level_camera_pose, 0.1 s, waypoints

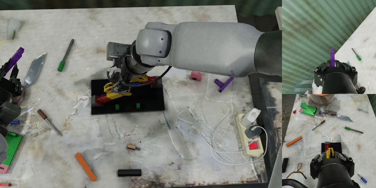R -93 862 351, -43 90 0, -5 -2 100, 33. L -382 790 399, -6 34 94, 65 73 -22, 18. Camera 996, 0 94 35, 100 0 0
R477715338457590500495498600033 L404697350494534594565573478018

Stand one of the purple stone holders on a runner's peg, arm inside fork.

R477715338457590500495497600033 L415684356510514599550585483000
